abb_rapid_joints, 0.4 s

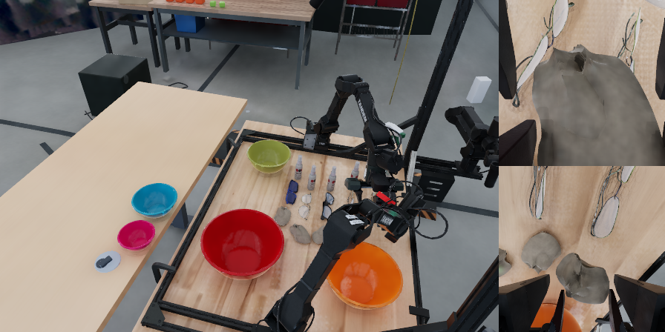R joints 30 111 79 -35 6 15, -209 -65 89, -10 39 -91, -97 -25 0, 72. L joints -36 125 82 -3 -41 -34, -225 -30 88, 21 -80 -56, -97 -25 -1, 57. Camera -33 887 981, 21 -74 -64, -96 -27 0
T_ROB_R: MoveAbsJ [30.1,111.2,78.9,-34.8,6.4,14.8], vmax, fine, tool0;
T_ROB_R: g_MoveTo 72.4;
T_ROB_L: MoveAbsJ [-36.4,124.9,81.5,-3.0,-41.1,-33.9], vmax, fine, tool0;
T_ROB_L: g_MoveTo 56.5;

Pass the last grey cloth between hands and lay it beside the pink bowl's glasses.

T_ROB_R: MoveAbsJ [30.3,109.3,79.0,-36.6,6.4,15.0], vmax, fine, tool0;
T_ROB_R: g_MoveTo 73.6;
T_ROB_L: MoveAbsJ [-36.6,124.1,80.0,-2.5,-39.7,-33.4], vmax, fine, tool0;
T_ROB_L: g_MoveTo 49.5;
